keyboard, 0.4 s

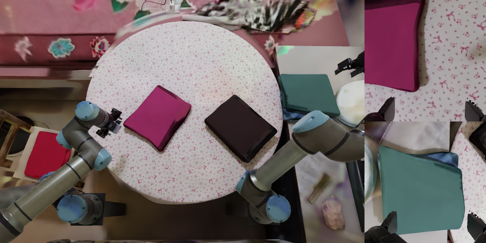R 809 1005 619, -18 98 0, -98 -18 0, 88. L -309 1140 389, 10 99 14, -53 17 -83, 88. Camera 1355, 2 94 34, 100 -2 0

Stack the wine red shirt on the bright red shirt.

L> d48 r14 w6 e2
